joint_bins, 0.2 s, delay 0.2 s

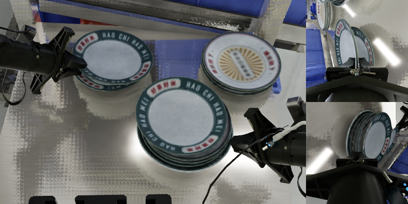R joints -16 66 -26 64 49 -20, 247 -208 95, 44 58 -68, 43 53 73, 0. L joints -4 114 -75 -68 46 9, 449 121 75, 36 -68 -63, -37 52 -77, 7. Camera -126 -13 762, 57 -4 -82, -1 -100 4

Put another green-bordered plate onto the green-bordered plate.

128 128 129 128 128 127 0 128 131 131 122 125 136 0
